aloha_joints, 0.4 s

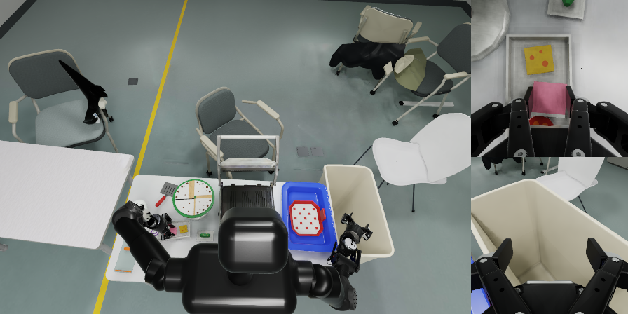R joints -2 -16 105 62 40 -6 11, 374 -610 151, 72 -54 -44, -60 -80 -1, 87. L joints -71 41 53 -63 -60 -22 26, 273 352 48, 5 -37 -93, -98 -18 2, 42. Camera -135 25 1423, 55 2 -84, 7 -100 2
[-1.232, 0.720, 0.918, -1.104, -1.042, -0.379, 0.454, 0.48, -0.041, -0.277, 1.826, 1.079, 0.690, -0.108, 0.201, 0.99]

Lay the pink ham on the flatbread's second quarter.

[-1.618, 1.063, 1.035, -1.446, -0.898, -0.299, 0.558, 0.00, -0.041, -0.277, 1.826, 1.079, 0.690, -0.108, 0.201, 1.00]
